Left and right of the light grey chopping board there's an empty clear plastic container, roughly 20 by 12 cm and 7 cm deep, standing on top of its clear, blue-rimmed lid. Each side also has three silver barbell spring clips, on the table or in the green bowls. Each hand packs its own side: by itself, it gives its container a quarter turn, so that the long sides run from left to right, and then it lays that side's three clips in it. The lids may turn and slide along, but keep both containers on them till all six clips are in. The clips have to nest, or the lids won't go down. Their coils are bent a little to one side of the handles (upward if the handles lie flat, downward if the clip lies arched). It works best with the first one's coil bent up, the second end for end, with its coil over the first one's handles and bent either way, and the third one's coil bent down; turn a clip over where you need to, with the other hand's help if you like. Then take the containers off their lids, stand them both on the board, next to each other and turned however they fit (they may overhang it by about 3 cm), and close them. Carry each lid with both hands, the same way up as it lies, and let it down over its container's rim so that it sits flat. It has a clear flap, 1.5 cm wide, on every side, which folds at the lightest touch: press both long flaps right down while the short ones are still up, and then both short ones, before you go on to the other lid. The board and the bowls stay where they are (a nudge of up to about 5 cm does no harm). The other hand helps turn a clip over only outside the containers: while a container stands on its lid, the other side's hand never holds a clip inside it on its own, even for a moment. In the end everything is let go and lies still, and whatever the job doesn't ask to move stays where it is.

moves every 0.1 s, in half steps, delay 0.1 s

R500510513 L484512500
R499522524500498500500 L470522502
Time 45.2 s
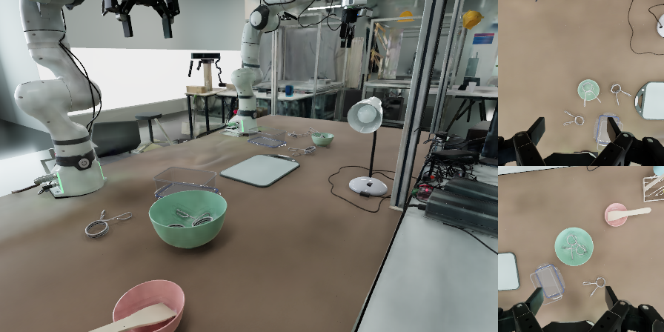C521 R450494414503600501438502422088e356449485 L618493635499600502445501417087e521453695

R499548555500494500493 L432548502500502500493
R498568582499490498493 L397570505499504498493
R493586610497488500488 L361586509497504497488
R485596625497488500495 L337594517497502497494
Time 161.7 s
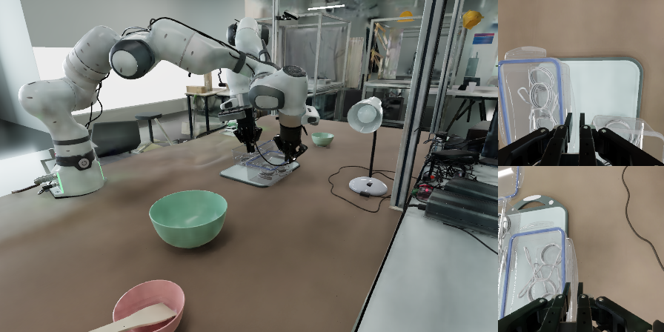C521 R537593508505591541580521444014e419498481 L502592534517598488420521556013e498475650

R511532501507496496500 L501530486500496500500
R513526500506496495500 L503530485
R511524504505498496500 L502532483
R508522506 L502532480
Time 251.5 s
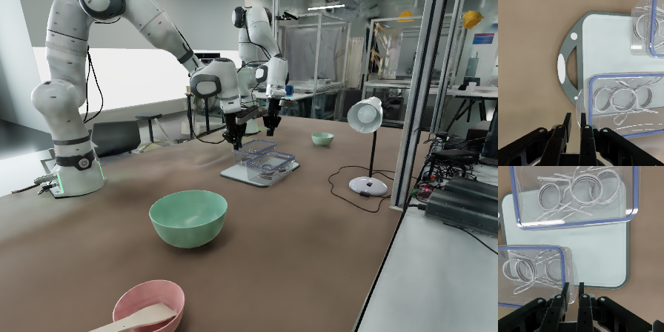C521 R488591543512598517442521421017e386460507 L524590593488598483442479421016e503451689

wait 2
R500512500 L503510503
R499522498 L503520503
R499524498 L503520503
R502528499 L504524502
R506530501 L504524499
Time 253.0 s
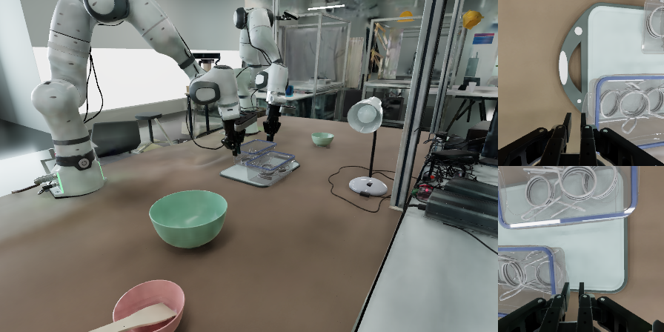C521 R486598542512598516441520422017e389462507 L524598594487598484443480420016e505453684

R512510508 L502500496
R512510508
R509510508
R509508508
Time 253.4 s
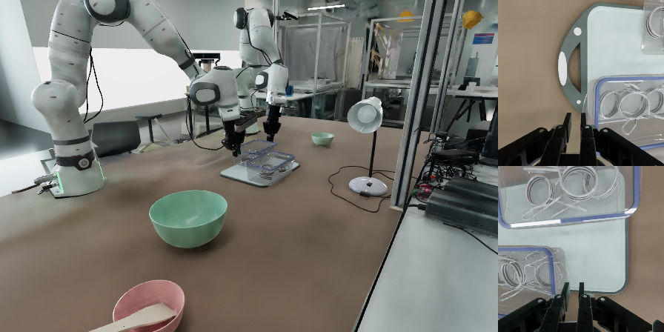C521 R487598543512598516442520421017e389462508 L525598593488598484443480421016e505453683

R508504506
R508500504
R506498501
hold
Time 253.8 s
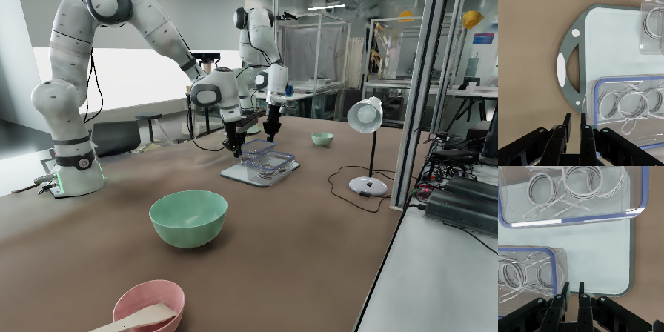C521 R488599544512598517442521421017e390463508 L525598593488598483442479421016e505453683

hold
R497498497
R496498498
R496498498
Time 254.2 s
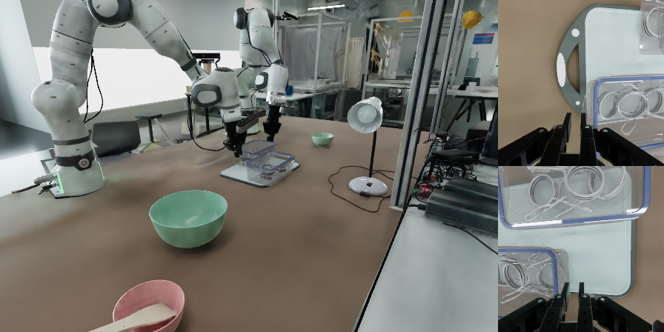C521 R488599544513598517442521421017e390463508 L525598593488598483442479421016e506453683

R496498498
R496498498
R496498498
R496498498
R497500500 L498504501
R497502500 L496506498
R498502504 L496508495
R499504506 L495510494
R499504506 L495508491
R502504506 L495506491
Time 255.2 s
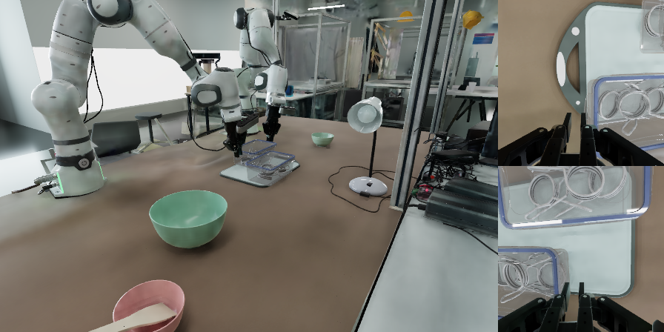C521 R488599544512598517442521421017e390463508 L524599593488598483442479421016e506453682

R503504503 L496502493
R503504503 L498500491
R503504503 L498500491
R503504503 L498500491
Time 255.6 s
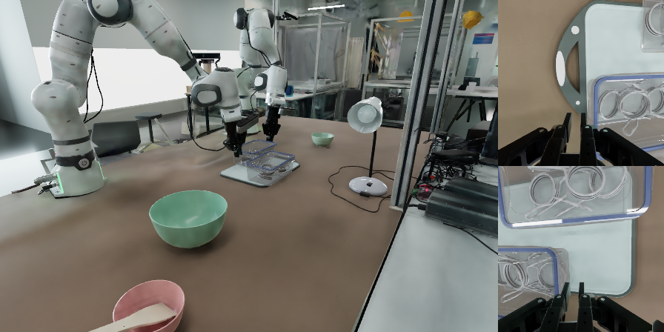C521 R488599544512598517443521421017e391463508 L524599593488598483442479421016e506453682

R503504503 L498500491
R503502503 L498498491
R503502503 L498500491
R505502503 L498498494
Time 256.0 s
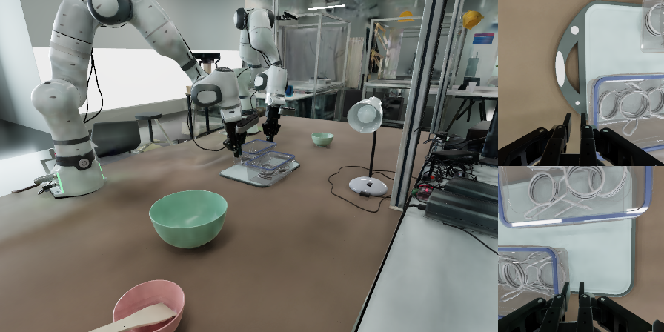C521 R488599544512598517442521421017e391463508 L524599593488598483442479421016e506454682

R505500503 L498498494
R505500503 L498498494
R505500503 L498498494
R505500503 L498498494
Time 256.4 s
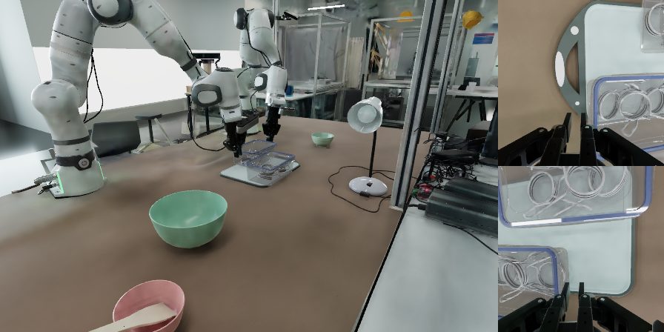C521 R488599544512598517442521421017e391463508 L524599593488598483442479421016e506454682

R505500503 L498498494
R505500503 L498498494
R504500505 L498498494
R504500505 L497498497
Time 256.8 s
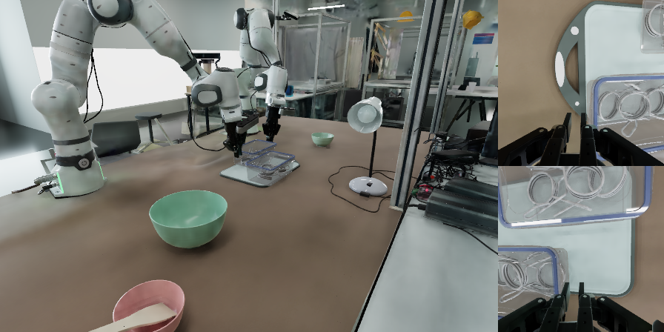C521 R488599544512598517442521421017e391463508 L524599592488598483442479421016e506454682

R504500505 L497498497
R504500505 L497498497
R501500502 L499498498
R499500498 L501498502
hold
R497500497
R497500497500500500483 L503498503500502500483
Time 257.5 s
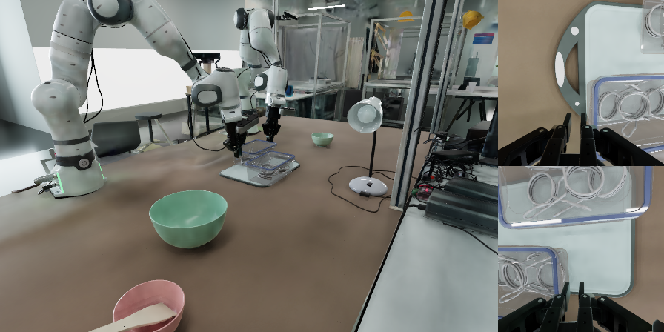C521 R488599544512598517442521421017e391463508 L524599592488598483442479421016e506454682

R497500497500500500483 L503498503500502500483
R496500495500500500484 L504498505500502500484
R489502491 L506504516
R479492475 L517498536
